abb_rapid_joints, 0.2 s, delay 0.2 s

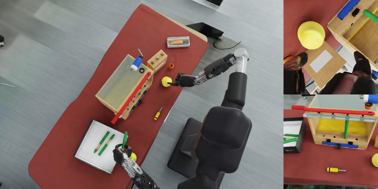R joints -18 -80 57 -119 68 41 -7, 316 -250 114, 87 5 -49, 36 62 70, 82, tips 20 -14 139, 25 92 144, 4 36 87, -12 31 84, -31 30 83. L joints -26 38 -14 -90 -19 35 -40, 425 232 107, 22 -64 -73, 96 25 7, 13, tips 14 25 139, 12 62 144, 15 37 84, 30 31 80, 47 27 75. Camera 324 192 1409, 10 -21 -97, -91 -42 0
T_ROB_R: MoveAbsJ [-18.5,-80.1,56.7,-119.5,68.4,40.9,-7.4], vmax, fine, tool0;
T_ROB_R: g_MoveTo 82.5;
T_ROB_R: Set_thumb [19.9,-13.5,139.4];
T_ROB_R: Set_index [25.0,92.1,144.4];
T_ROB_R: Set_middle [4.2,36.0,87.4];
T_ROB_R: Set_ring [-12.2,30.9,84.3];
T_ROB_R: Set_little [-30.7,30.2,82.5];
T_ROB_L: MoveAbsJ [-26.4,37.8,-14.2,-89.8,-18.9,35.0,-39.6], vmax, fine, tool0;
T_ROB_L: g_MoveTo 13.3;
T_ROB_L: Set_thumb [13.7,24.8,139.1];
T_ROB_L: Set_index [12.3,62.3,143.9];
T_ROB_L: Set_middle [14.5,37.0,84.0];
T_ROB_L: Set_ring [29.7,30.7,79.9];
T_ROB_L: Set_little [46.6,26.9,74.9];

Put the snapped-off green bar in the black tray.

T_ROB_R: MoveAbsJ [-4.5,-79.5,39.6,-120.4,34.9,32.0,-30.8], vmax, fine, tool0;
T_ROB_R: g_MoveTo 87.8;
T_ROB_R: Set_thumb [19.9,-13.3,139.5];
T_ROB_R: Set_index [24.9,91.9,144.5];
T_ROB_L: MoveAbsJ [-43.0,37.0,-18.2,-61.0,-22.1,35.9,-39.7], vmax, fine, tool0;
T_ROB_L: g_MoveTo 0.0;
T_ROB_L: Set_thumb [13.7,24.7,139.2];
